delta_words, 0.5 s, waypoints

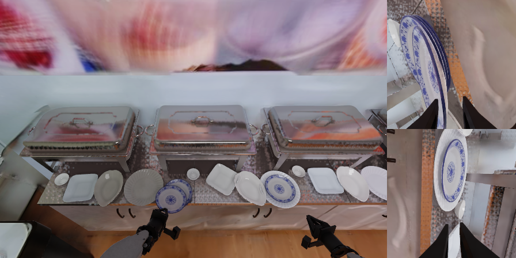R 514 891 260, -21 40 89, -9 -91 39, 12. L -131 927 295, 24 67 71, -31 74 -59, 26. Base. Camera 980, 0 75 66, 100 0 0

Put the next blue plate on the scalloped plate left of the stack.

R tipaway 0 open 1 L left 1 up 2 away 1 tipaway 0 close 26 B500500500
